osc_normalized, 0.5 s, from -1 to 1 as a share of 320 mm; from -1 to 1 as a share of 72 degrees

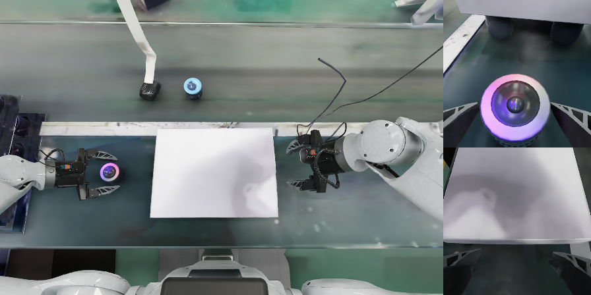R 292 -194 157, 0 53 -85, 100 1 0, 78. L 291 323 34, 14 -75 -64, -98 -18 0, 79. Camera 150 -7 847, 27 0 -96, 1 -100 0

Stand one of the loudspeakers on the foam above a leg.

[0.000, 0.000, 0.000, 0.000, 0.000, 0.000, -1.00, 0.002, -0.005, -0.011, 0.000, 0.000, 0.000, 0.58]
